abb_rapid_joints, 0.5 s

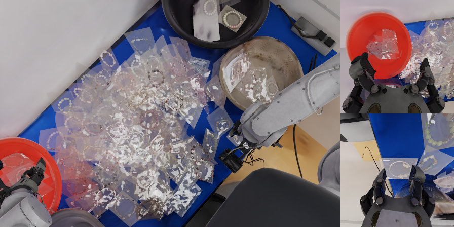R joints 7 -16 -48 -134 -47 -11 59, 180 -271 23, 0 -1 -100, 100 -6 0, 65. L joints 48 -64 -70 -94 58 13 -80, 568 243 195, 58 -8 -81, -13 -99 0, 121. Camera 239 21 1128, 15 -17 -97, -75 -66 0
T_ROB_R: MoveAbsJ [7.5,-16.2,-48.0,-133.8,-47.1,-10.9,59.0], vmax, fine, tool0;
T_ROB_R: g_MoveTo 65.2;
T_ROB_L: MoveAbsJ [47.9,-64.0,-69.9,-94.1,58.3,13.0,-80.1], vmax, fine, tool0;
T_ROB_L: g_MoveTo 120.6;

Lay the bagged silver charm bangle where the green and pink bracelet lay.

T_ROB_R: MoveAbsJ [5.9,-17.5,-48.0,-132.4,-47.6,-10.0,57.9], vmax, fine, tool0;
T_ROB_R: g_MoveTo 47.3;
